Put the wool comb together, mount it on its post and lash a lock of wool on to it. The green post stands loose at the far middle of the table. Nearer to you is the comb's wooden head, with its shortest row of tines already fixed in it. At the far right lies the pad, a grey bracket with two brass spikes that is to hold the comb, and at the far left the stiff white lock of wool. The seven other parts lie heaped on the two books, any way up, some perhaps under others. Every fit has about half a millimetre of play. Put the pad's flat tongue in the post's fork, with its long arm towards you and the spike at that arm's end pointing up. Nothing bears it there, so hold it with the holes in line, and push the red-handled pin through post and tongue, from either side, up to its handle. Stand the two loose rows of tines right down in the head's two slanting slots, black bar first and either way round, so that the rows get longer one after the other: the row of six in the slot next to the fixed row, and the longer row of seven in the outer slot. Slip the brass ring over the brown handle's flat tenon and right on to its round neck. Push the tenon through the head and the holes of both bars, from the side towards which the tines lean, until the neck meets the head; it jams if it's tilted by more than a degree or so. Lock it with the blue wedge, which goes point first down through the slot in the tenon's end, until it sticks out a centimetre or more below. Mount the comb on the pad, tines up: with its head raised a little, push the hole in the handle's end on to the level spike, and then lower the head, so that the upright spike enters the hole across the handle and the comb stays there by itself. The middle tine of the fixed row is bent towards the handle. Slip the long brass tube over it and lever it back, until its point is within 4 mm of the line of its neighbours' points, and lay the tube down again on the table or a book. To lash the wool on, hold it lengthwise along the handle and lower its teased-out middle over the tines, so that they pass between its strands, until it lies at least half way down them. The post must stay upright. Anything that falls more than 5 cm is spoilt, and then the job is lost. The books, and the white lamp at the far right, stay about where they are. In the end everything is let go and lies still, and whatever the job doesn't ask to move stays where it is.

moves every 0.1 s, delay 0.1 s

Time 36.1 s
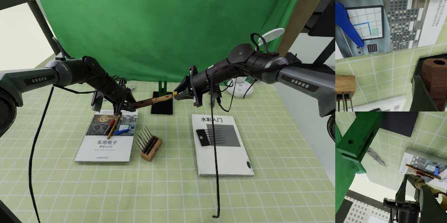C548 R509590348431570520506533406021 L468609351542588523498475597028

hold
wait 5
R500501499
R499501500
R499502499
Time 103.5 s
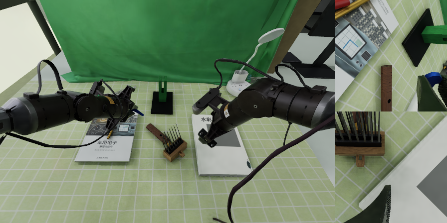C548 R538602320489594531570485570098 L474597337532569565552430549017

L516473499523515510490
L517472498523515510490
L517471498521517508490
L512474499516512504490
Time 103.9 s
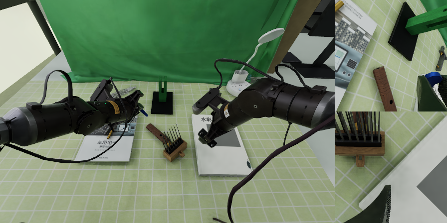C548 R538602320489594531570485570098 L479594335537561571568431524017

L506478501511506501490
L502481502507502499490
L500483502505501498490
L500483502505501498490
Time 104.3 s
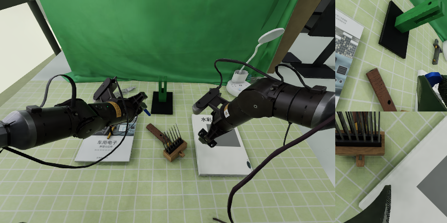C548 R538602320489594531570485570098 L481593335539558571570431518017

L499483502505500498490
L499485502504500498490
L499490502503500499490
L499494502
